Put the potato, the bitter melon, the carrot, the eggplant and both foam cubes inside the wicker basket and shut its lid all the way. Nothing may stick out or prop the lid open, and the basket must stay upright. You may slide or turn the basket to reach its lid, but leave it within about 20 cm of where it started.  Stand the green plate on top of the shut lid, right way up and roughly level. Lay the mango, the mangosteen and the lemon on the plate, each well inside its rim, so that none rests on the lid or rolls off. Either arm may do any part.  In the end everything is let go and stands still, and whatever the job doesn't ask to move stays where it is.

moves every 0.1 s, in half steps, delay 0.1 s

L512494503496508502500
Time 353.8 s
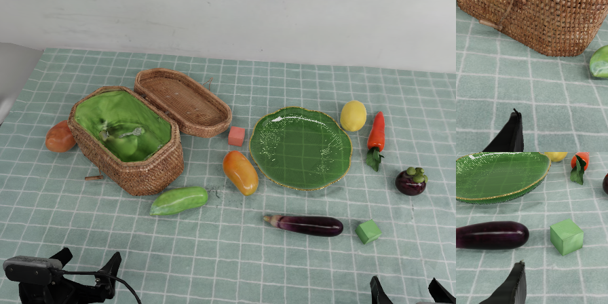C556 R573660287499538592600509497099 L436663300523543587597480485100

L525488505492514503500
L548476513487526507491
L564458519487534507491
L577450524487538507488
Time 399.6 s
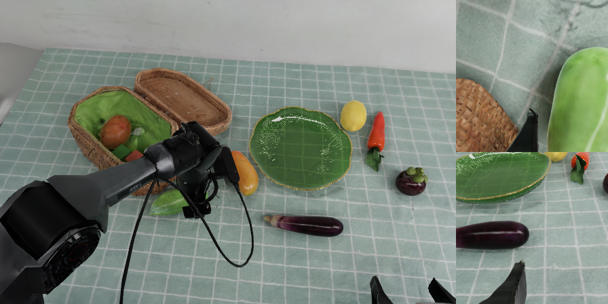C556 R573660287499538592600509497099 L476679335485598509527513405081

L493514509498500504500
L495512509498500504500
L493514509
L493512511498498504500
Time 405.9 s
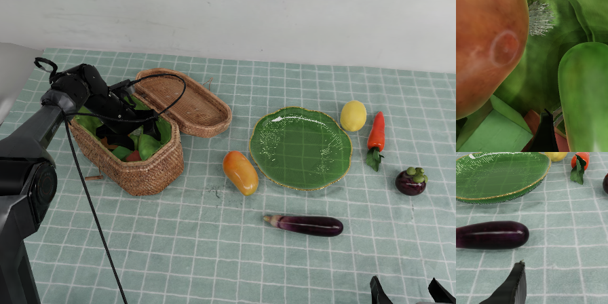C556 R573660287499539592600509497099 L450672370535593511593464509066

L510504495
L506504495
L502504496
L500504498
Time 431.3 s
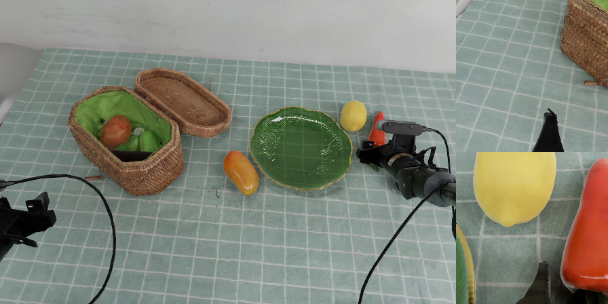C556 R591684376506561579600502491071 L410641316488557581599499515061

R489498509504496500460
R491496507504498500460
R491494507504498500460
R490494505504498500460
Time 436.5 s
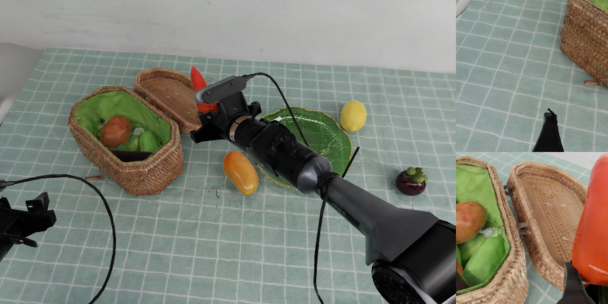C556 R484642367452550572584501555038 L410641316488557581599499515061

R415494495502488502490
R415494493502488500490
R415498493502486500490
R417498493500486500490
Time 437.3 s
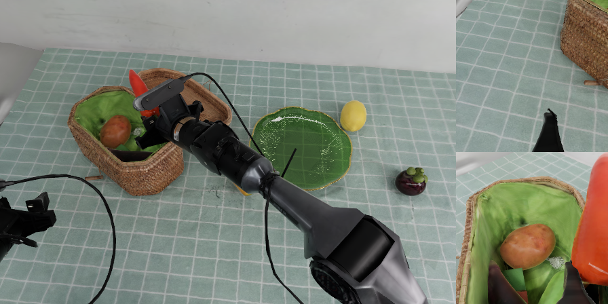C556 R457643366441546566574500567038 L410641316488557581599499515061

R434530501500490500490
R444534504500492502490
R464526502
R478524504
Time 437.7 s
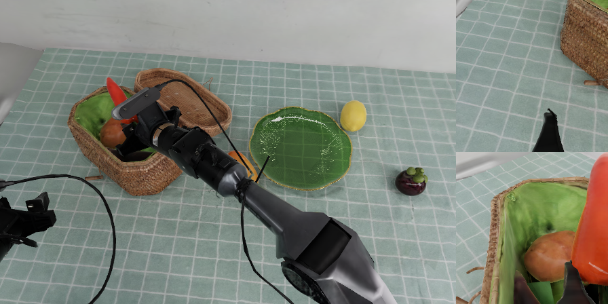C556 R446649367437545563570499571038 L410641316488557581599499515061

R487520507500498500490
R489518507
R490514505
R495510507
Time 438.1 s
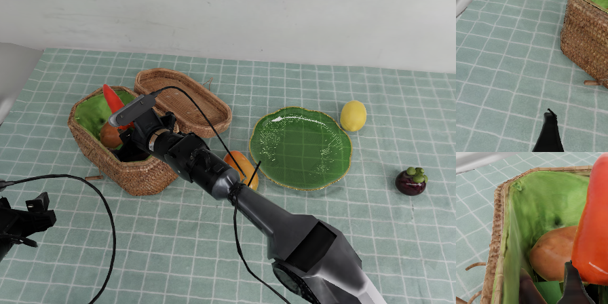C556 R443655368436545562569499572038 L410641316488557581599499515061

R497506506
R499506506
R501506506
R501506506
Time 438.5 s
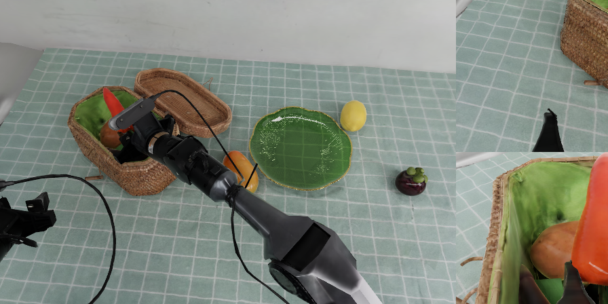C556 R443658368436546562569499572038 L410641316488557581599499515061

R499502506
R499494506
R498490504
R500488504500500504519
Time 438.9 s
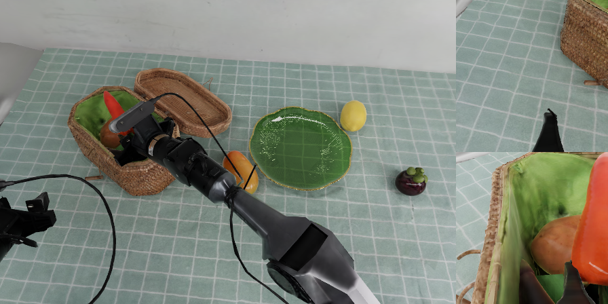C556 R442660368436546562569499573038 L410641316488557581599499515061

R500490504500500504519
R500490502500500504516
R502490504
R502492504
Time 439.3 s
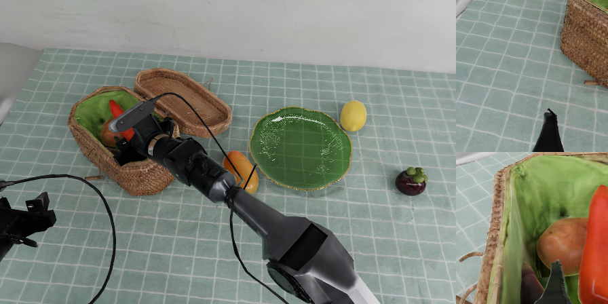C556 R442659368435545561569500573056 L410641316488557581599499515061

R502494504
R504494504
R502494504
R502496502
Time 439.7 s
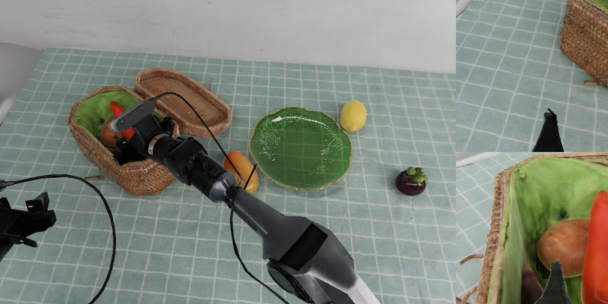C556 R442659368435545561569500573056 L410641316488557581599499515061

hold
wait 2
R508476495
R515452492
R525430489
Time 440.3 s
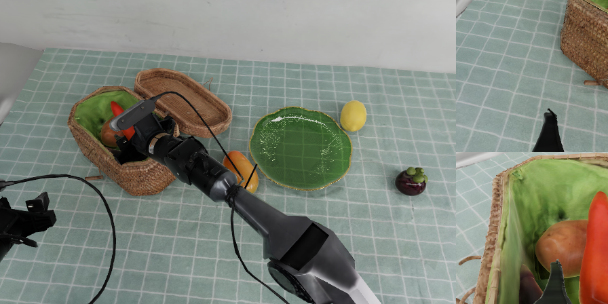C556 R443657368435545561569500573056 L410641316488557581599499515061

R533416486
R535420486498502498500
R546436481496504496500
R556448476493504495500
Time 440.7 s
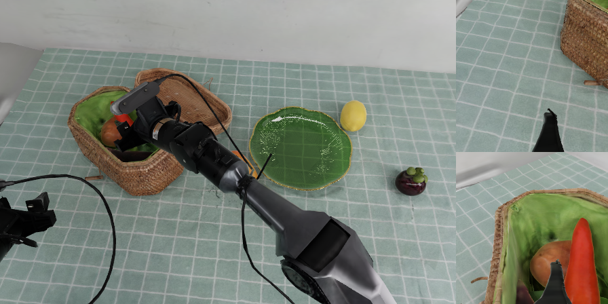C556 R448642366435544562569500572056 L410641316488557581599499515061

R565462473491506495500
R572468474491506495500
R576474474490508497500
R577478472490508497500
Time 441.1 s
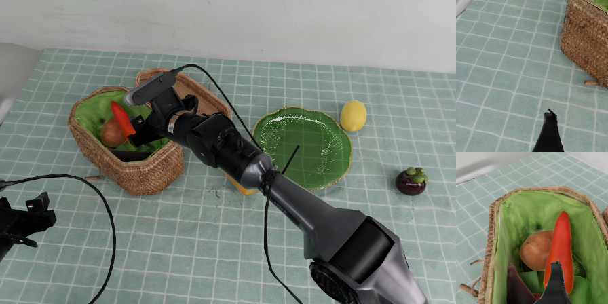C556 R459636362439549562571500570056 L410641316488557581599499515061

R577484470492510499500
R577486470492510499500
R577488470492510501500
R577490472494510501500
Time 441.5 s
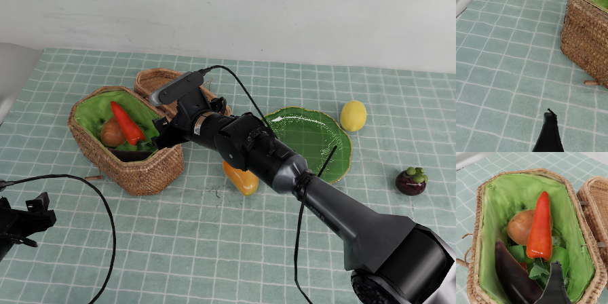C556 R471634357442552562574502567056 L410641316488557581599499515061

R577492470494510501500
R577494468494510501500
R577496468494510501500
R577496468494512501500
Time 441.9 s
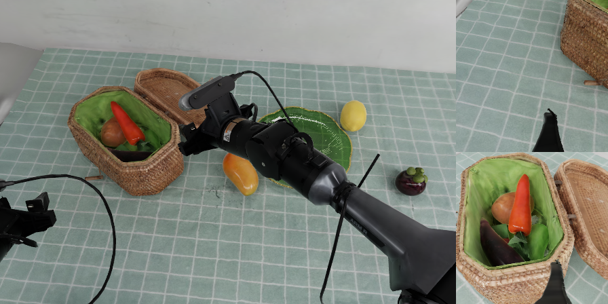C556 R484632352446555564578503563056 L410641316488557581599499515061

R577498468494512501500 L509506507503506506500
R577500468494512501500 L520512514507512509500
R579502467496512500500 L533520529512522517511
R579502465496512500500 L544522537518528520511
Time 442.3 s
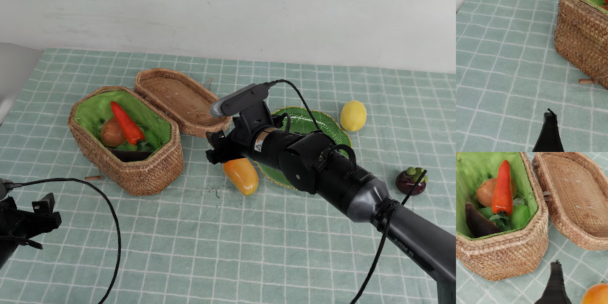C556 R499631346451558565582505557056 L414644318492556583600503507066

R577502466496512500500 L553520543521530524513
R577504466496512500500 L557520544521528526508
R577506466496512502500 L559516542519526528512
R577508464496512502500 L559514540519522528509
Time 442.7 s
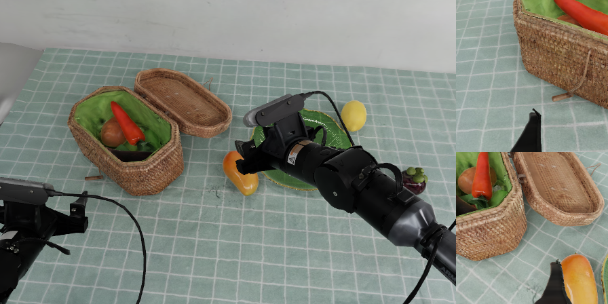C556 R512631340455559568586506551056 L425648325503547588598517488082

R575510464498512500500 L560510536517520528512
R575510464498512500500 L564506533517518526508
R574510462500512500500 L568502531515516529509
R574510462500512500500 L567500529513514529506
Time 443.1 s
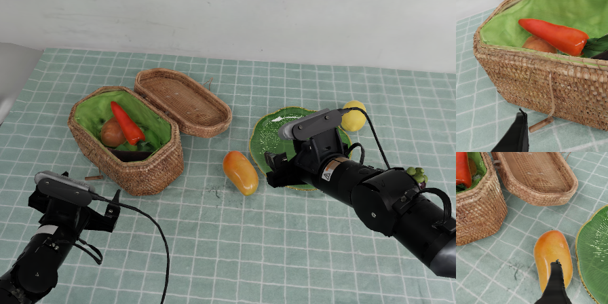C556 R525632334460559570589507545056 L437651330508542591591534476096

R574512462500514500500 L565500529513508531500
R574514462500514498500 L568492531513508529500
R574516460498514498500 L568486537515506529500
R572518460498514498500 L569484539515504529500
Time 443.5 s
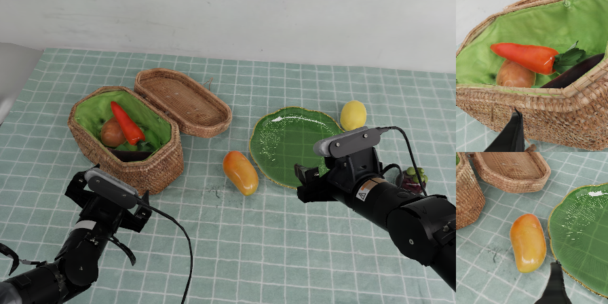C556 R537633328466558574593507537056 L449654334508541591581551470098

R572520456498514498500 L569484543515502529500
R572522454496516498500 L567486545515502531500
R571524452496516498500 L563488547515502531500
R571524452496516496500 L564490549515502531500
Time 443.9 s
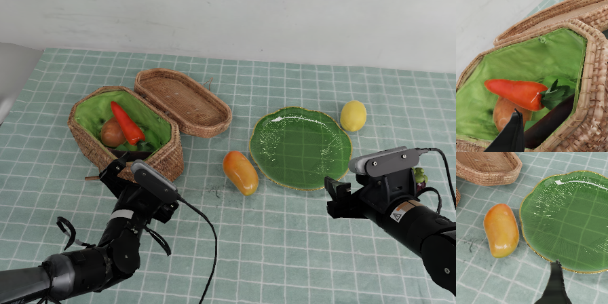C556 R548634322472558577595507530056 L459654340505537593570565471098

R571524452496516496500 L562492552515502531500
R569524450496518496500 L560494554516500533500
R567526449496518496500 L555498559516500535500
R567526449496520496500 L551502561516500535500
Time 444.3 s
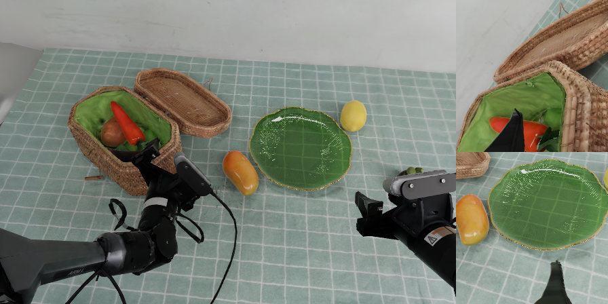C556 R560636315482557580598505519056 L470656348501532595555579473098

R567528447496520496500 L543510564516500535500
R561526449494520497500 L537512562518500534500
R540522463494512499500 L523502546515500525500
R531520469494512499500 L510502541514500521500
